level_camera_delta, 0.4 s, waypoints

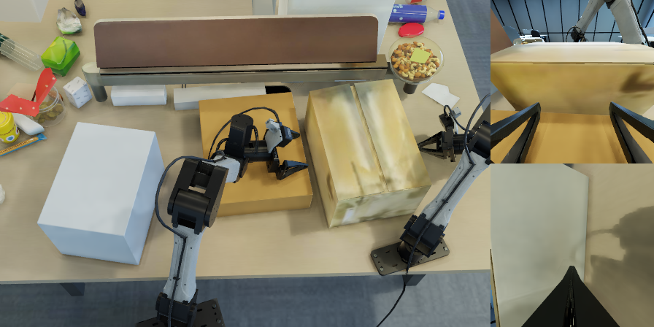R 497 1212 801, -90 40 19, 42 90 10, 0. L 145 1157 754, 97 19 15, 16 -2 -99, 98. Camera 1276, 0 85 52, 100 0 0

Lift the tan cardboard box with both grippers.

R500499501500501501500 L502500499501501499500
